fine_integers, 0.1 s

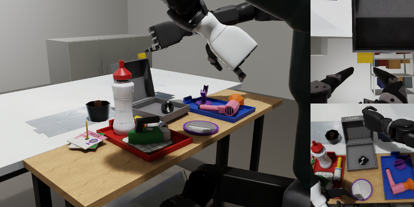R 619 -22 216, 89 9 -44, -10 99 0, 30, tips 20 71 204, 17 120 202, 3 69 135, -20 76 137, -43 84 138. L 229 60 198, 24 -63 -74, -95 1 -32, 60, tips 4 74 186, 9 154 181, 20 97 133, 42 104 129, 65 111 125. Camera -164 746 349, 67 -68 -29, -72 -70 0
61863,-2238,21604,-1024,20218,669,2997,2047,7073,20379,1681,11983,20228,334,6863,13461,-2024,7619,13656,-4318,8405,13778,22913,5957,19828,17911,-20413,9878,5981,446,7444,18645,877,15426,18107,1959,9686,13263,4191,10390,12906,6470,11063,12520

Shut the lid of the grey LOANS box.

62275,-1686,21487,-1103,20287,634,3645,2042,7131,20373,1675,11894,20217,334,6863,13461,-2024,7619,13656,-4316,8407,13769,22920,5959,19827,17912,-20414,9879,6221,451,7474,18643,883,15372,18115,1959,9686,13263,4191,10390,12906,6468,11061,12514
